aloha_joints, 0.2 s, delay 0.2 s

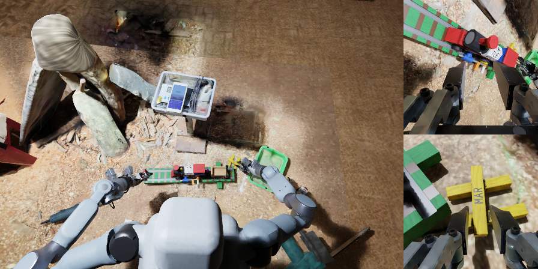R joints -31 44 -45 54 40 9 -28, 477 -258 33, 40 55 -73, 82 -57 2, 25. L joints 129 -24 -66 -126 -133 29 -24, 314 263 319, 42 -48 -77, 39 -67 63, 30. Camera 25 -30 1568, 40 1 -92, 3 -100 0
[2.247, -0.422, -1.155, -2.195, -2.325, 0.503, -0.418, 0.30, -0.546, 0.761, -0.790, 0.950, 0.694, 0.161, -0.495, 0.24]

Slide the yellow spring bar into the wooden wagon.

[2.247, -0.422, -1.155, -2.195, -2.325, 0.503, -0.418, 0.31, -0.538, 0.805, -0.794, 0.895, 0.685, 0.168, -0.500, 0.23]
